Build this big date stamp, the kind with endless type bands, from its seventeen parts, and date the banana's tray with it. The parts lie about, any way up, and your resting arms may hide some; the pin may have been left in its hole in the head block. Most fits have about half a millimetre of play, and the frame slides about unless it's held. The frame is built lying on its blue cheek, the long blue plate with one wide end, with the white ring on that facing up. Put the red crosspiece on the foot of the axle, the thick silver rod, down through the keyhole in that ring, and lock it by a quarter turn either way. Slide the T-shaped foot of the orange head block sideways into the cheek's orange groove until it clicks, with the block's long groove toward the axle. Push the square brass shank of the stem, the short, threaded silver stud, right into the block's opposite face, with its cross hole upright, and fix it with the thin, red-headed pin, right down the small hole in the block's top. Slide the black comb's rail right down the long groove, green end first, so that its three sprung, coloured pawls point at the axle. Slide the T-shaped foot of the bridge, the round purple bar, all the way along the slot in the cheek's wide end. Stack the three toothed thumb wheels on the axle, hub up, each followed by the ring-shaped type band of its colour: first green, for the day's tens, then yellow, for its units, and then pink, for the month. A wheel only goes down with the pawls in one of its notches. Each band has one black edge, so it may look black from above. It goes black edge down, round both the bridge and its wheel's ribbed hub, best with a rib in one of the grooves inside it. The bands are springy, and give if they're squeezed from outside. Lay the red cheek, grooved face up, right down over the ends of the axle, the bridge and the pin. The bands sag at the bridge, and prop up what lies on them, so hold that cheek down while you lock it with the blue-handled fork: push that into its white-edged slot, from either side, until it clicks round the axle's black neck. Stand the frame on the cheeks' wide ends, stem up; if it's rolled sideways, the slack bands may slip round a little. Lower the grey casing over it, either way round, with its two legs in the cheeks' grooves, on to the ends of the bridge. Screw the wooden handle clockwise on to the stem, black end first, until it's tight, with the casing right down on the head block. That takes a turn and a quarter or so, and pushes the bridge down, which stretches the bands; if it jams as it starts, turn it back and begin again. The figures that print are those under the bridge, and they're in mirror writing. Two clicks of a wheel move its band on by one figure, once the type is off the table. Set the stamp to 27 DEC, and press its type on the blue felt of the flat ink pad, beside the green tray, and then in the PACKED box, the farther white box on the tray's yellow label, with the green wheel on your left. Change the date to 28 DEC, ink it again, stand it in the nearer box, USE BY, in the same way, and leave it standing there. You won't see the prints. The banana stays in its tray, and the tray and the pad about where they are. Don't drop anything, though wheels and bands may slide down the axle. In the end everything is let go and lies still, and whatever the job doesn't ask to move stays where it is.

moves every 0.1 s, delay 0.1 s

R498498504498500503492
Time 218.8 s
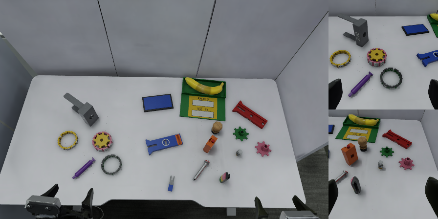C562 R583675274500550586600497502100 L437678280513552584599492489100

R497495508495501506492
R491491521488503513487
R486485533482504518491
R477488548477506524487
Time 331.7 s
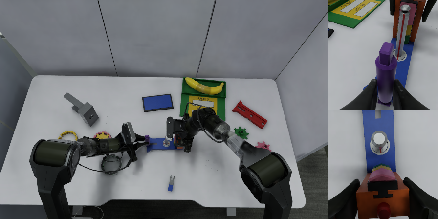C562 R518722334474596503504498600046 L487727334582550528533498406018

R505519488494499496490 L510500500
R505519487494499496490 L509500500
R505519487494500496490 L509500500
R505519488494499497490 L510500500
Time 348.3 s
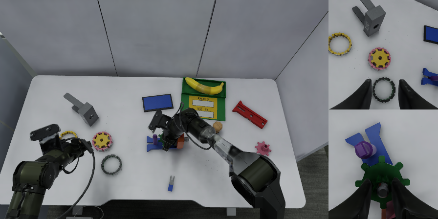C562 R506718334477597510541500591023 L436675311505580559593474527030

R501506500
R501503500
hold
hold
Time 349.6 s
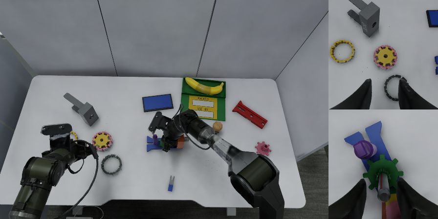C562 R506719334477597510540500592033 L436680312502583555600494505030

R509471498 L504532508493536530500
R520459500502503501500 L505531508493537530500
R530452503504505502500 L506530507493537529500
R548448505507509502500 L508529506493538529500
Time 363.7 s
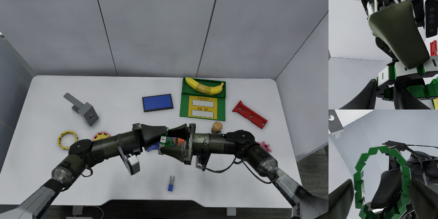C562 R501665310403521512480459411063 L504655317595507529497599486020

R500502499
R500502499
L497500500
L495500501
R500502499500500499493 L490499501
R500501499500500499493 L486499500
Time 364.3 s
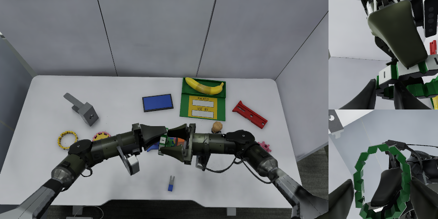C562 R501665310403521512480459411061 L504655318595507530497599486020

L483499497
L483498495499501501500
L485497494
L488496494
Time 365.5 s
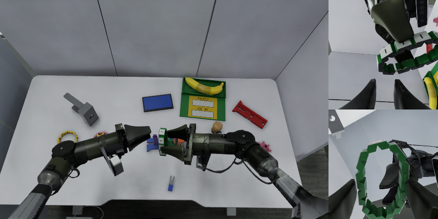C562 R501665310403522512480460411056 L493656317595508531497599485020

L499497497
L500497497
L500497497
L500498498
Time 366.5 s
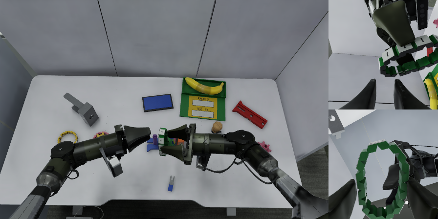C562 R501665310403522512480460411056 L493655316595508530497599485020

R496489538495516505500 L481486531501481497500
R495483558492525508500 L471478547502471495500
R496483570489530510500 L460474554501465493500
R499484573487532510500 L453474555500462493500
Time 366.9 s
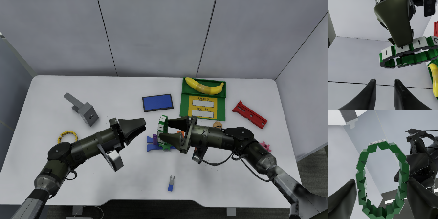C562 R501662322406518529466455417056 L487651325588505548502599486020

R504490574483534511500 L442477551497460492500
R508494575480537511500 L433479548495457491500
R511504569475537511500 L427488538490457490500
R513513562472536511500 L424496529485458489500
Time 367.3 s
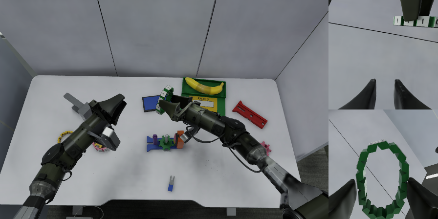C562 R503658346422516560444438444056 L469645341559502580516598486020

R514521550470533512500 L432506515481463488500
R513527542469532512500 L440513505479468487500
R514530533469532513500 L444520493477470485500
R514531527469533513500 L445524486475469483500
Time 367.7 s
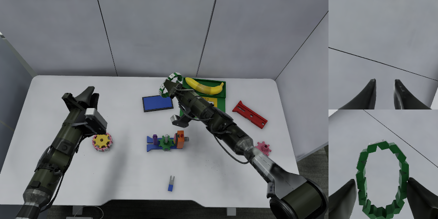C562 R508665363447531579440420491056 L447648346523516596535591477020

R514530519472532513500 L449528475474469480500
R513528514476530511500 L453530468473468479500
R509533503474528510500 L468534458471473478500
R505539494470528510500 L482537451469477476500
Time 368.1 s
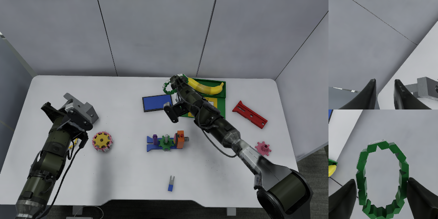C562 R514674369471550582456417535056 L430658338496542591560573468020

R498546479465527510500 L502535448470485476500
R492549468462525510500 L515533447471491476500
R484548455460521509500 L520524456476496480500
R479545446459518508500 L522516465481500484500
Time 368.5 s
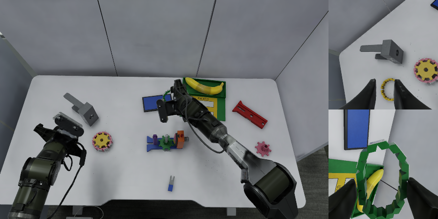C562 R514688362487575565481434573056 L429671321495571570582544462020

R475537441460514507500 L518508476488501489500
R473531439462512507500 L514504483492502492500
R476522447468508505500 L509500491496502495500
R479517455474506504500 L505498496498502497500
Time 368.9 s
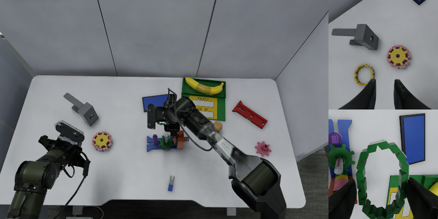C562 R506699344487595530501470595056 L433675312504580559587527458020

R486512470483503502500 L503497499
R490510481489502501500 L503497499
R494510492494501500500 L503497499
R497511497496500499500 L502497499
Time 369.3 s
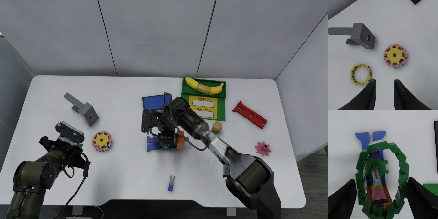C562 R502703335486598512506488599056 L434675312505581558587525457020

R497509499 L502498500
R498508500 L501498500
R498505500
R498503500
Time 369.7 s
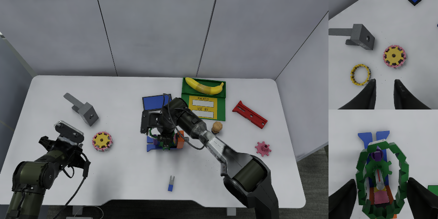C562 R502705335487599510506491599056 L434674312506581558587525456020

R498502500
R498502500
R498503500
R498502500
R498502500
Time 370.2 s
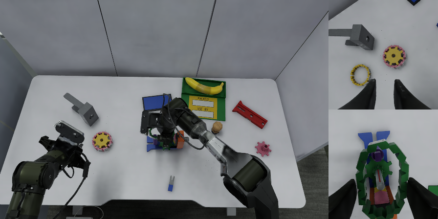C562 R502705334487599510506491599056 L434674312506581558586525456020

hold
hold
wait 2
R499503500499500499500
R498506499
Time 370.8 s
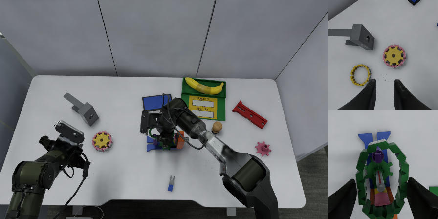C562 R501706335487599509506491599056 L434674312506581558586525456020

R499506499
R499506498498500499500
R499507498498500498500
R499506498
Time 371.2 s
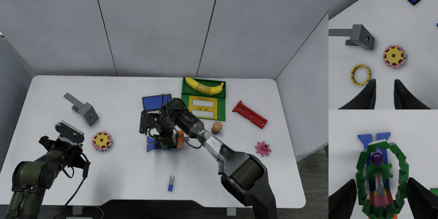C562 R501708335487599509506492599056 L434674312506581558586525456020

R500507498
R500507498498500498500
R501507498
R501509498498500498500
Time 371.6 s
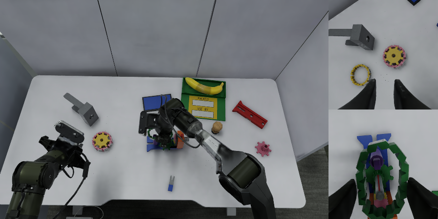C562 R500710335488599508506493600056 L434674312506581558586525456020

R501509498
R501508498498500498500
R502509498
R502510498498500498500
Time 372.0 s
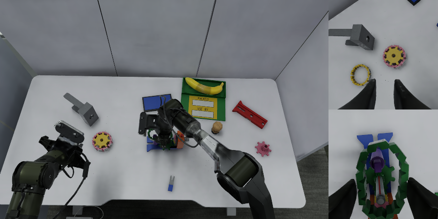C562 R500712335489599506506494600056 L434674312506581558586525456020

R501509499498500498500
R502509499498500498500
R502510499498500498500
R502508499
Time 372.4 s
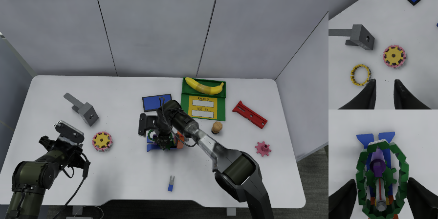C562 R500715335491599505506496600056 L434674312506581558586525456020

R501508499498500498500
R501509499
R502509499
R502509499
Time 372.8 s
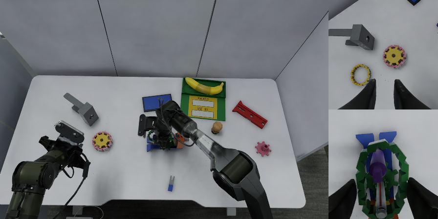C562 R500718335492600503506497600056 L434674312506581558586525456020

R502509499
R503509499
R502510499
R502511500499500499500
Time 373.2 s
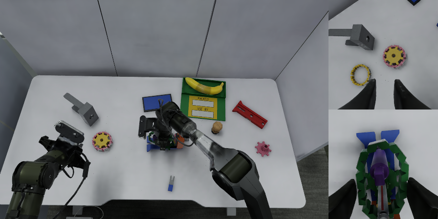C562 R501720334493600502506498600056 L434674312506581558586525456020

R501510500
R502510499
R501510500
R501509500
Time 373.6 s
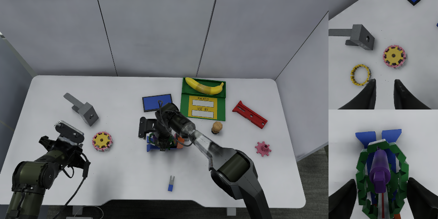C562 R501722334494600501506499600056 L434674312506581558586525456020

R501510500
R502511500
R502510500
R502510500
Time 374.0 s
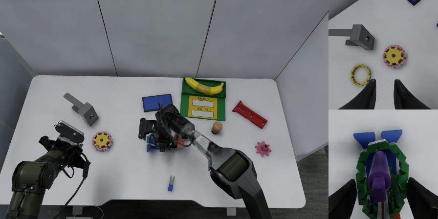C562 R501725334493600502506499600056 L434674312506581558586525456020

R502510499
R502509500
R502507499
R501505500
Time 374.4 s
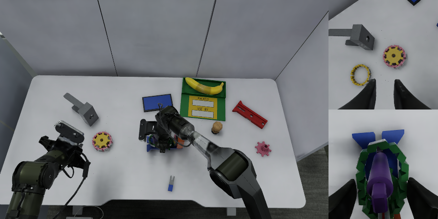C562 R501727334493600502506499600056 L434674312506581558586525456020

R501503499
R501502500
R502502500
R502502500
hold
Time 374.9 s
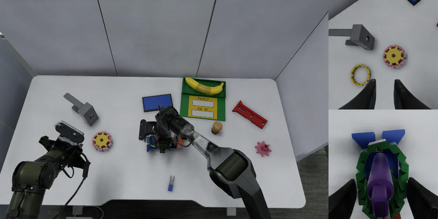C562 R501727334494600501505499600056 L434674312506581558586525456020

hold
hold
hold
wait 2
R500499500500500500535 L501505506497498499513
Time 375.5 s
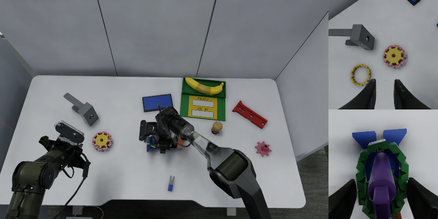C562 R501728334494600501505499600056 L434674312506581558586525456020

R500499500499500500535 L501510511494496498513
R500500500499500500522 L502526525486489495520
L503543536479485494514
R500495501 L504560543473480493519
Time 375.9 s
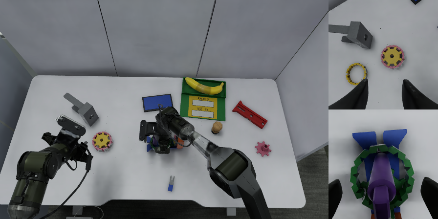C562 R501728334493600501505499600090 L435678316506586551590518460042

R500491501 L503569544471478494513
R503480501501501500500 L503572537473479496520
R507471500501502500500 L503573529474480497514
R518458504503504502500 L503564518479483499515
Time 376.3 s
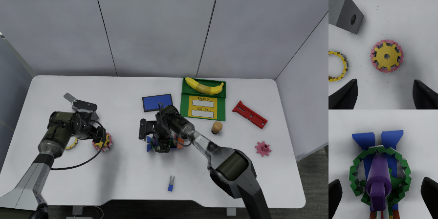C562 R501725334493600501505499600090 L437701330503598522598501480066

R529450509505507504500 L502555512482486500508
R545444512508511505500 L502537505488491501500
R557444512508514505500 L501525502492494501500
R565444508510515505500 L501512499496498501500
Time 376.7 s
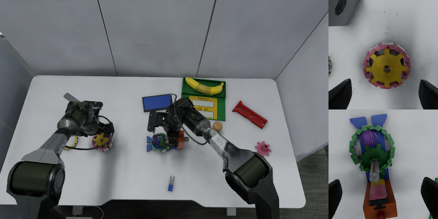C562 R511709337489599507513494599090 L438718334501600505600499495077

R568445505511516506500 L501506499
R571448498512517506500 L501503498
R572451493513518506500 L501502498
R573456484513518505500 L500502498
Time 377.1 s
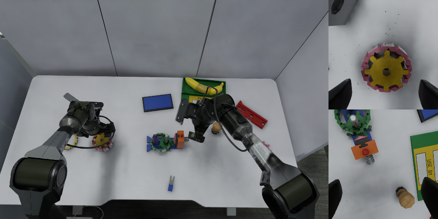C562 R533691337485597521531485594090 L438719334501600503600499497077

R573459478514518505500 L500502498
R573466469515519504500 L500502498
R572471463515520504500 L500501498
R566479459515520503500
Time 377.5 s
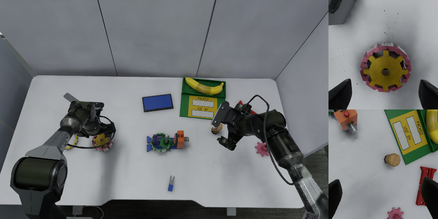C562 R557677328486591538551474582090 L438720334501600502600499496077

R561484457515520502500
R549492460514517501500
R540496465512515501500
R526499476509511500500
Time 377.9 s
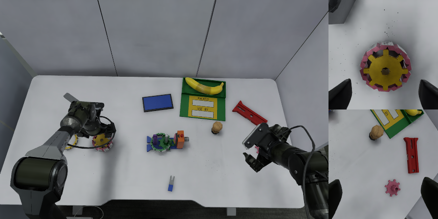C562 R576672313493584554567464564090 L438720334501600502600499496077

R517500484507507500500
R509500493504504500500
R505500498502502499500
R502499501
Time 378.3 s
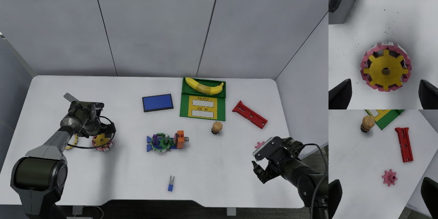C562 R581672307498580560572460557090 L438720334501600502600499496077

R501499501
hold
hold
hold
hold
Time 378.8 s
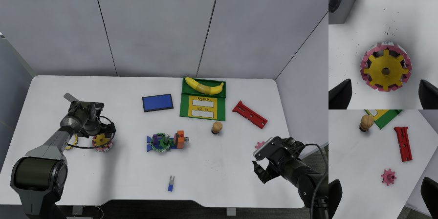C562 R582672307499580560572459556090 L438720334501600502600499496077

hold
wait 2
L500503500
L500506500
L500513500
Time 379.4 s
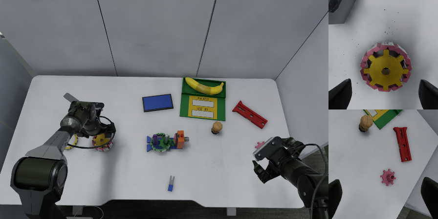C562 R582672307499580560572459556090 L438720334501600502600499496077

L500518500
L500518501
L500512502
L501510503
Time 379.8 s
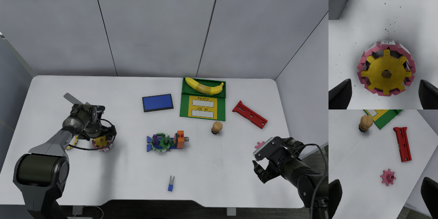C562 R582672307499580560572459556090 L438725333501600500600499496077

L501509503
L500510503
L500510502
L500510502
